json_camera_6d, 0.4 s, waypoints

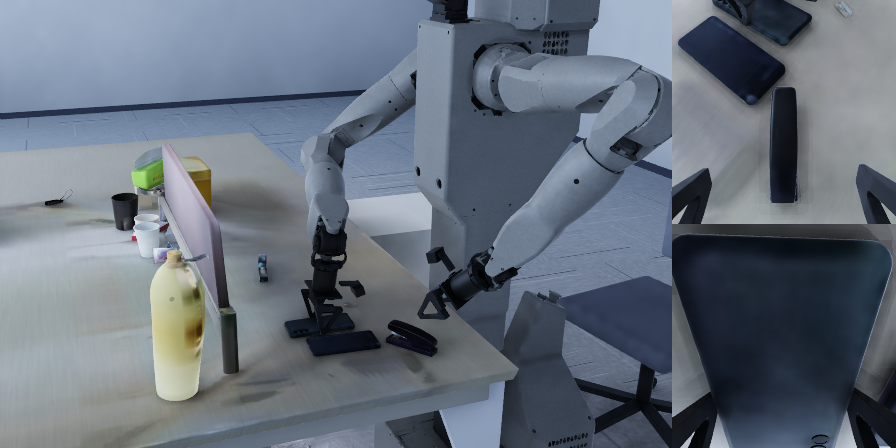R -43 239 1886, -13 94 31, 31 33 -89, 79. L 215 184 1732, -61 49 63, 57 -29 77, 89. Camera 887, 0 -94 -34
{"right": {"position": [-0.043, 0.239, 1.886], "rotation": [0.941, 0.022, 0.337, 0.311, 0.334, -0.890], "gripper": 0.079}, "left": {"position": [0.215, 0.184, 1.732], "rotation": [-0.558, -0.823, 0.106, 0.567, -0.286, 0.772], "gripper": 0.089}}

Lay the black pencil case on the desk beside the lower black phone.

{"right": {"position": [-0.041, 0.228, 1.882], "rotation": [0.943, 0.013, 0.334, 0.310, 0.334, -0.890], "gripper": 0.038}, "left": {"position": [0.213, 0.184, 1.730], "rotation": [-0.552, -0.827, 0.106, 0.566, -0.278, 0.776], "gripper": 0.090}}
